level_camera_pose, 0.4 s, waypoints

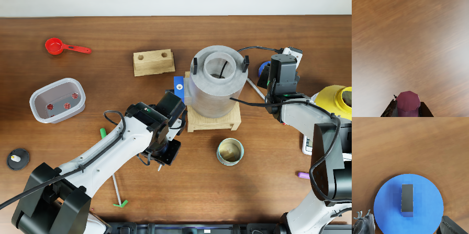R 304 805 447, 26 62 74, 94 2 -35, 37. L -42 804 178, 11 99 -9, 89 -14 -43, 15. Camera 898, -1 94 35, 100 1 0
R576701362526562574594502465037 L489701294511599491589486457015

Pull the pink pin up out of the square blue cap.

R576701362527562574594502465038 L483716286490597479591500458000
